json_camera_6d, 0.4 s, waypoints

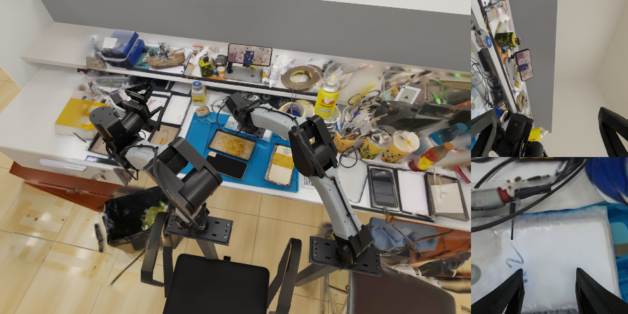R 83 -119 1025, 25 0 97, 91 36 -23, 51. L -241 -175 764, 45 -76 47, -1 -53 -85, 97. Camera 838, 0 -53 -85
{"right": {"position": [0.083, -0.119, 1.025], "rotation": [0.345, -0.934, -0.090, 0.906, 0.356, -0.229], "gripper": 0.051}, "left": {"position": [-0.241, -0.175, 0.764], "rotation": [-0.895, -0.371, 0.246, -0.013, -0.531, -0.847], "gripper": 0.097}}

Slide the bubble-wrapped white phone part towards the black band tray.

{"right": {"position": [0.078, -0.106, 1.026], "rotation": [0.349, -0.937, -0.031, 0.910, 0.346, -0.230], "gripper": 0.052}, "left": {"position": [-0.240, -0.175, 0.764], "rotation": [-0.895, -0.372, 0.247, -0.013, -0.531, -0.847], "gripper": 0.098}}
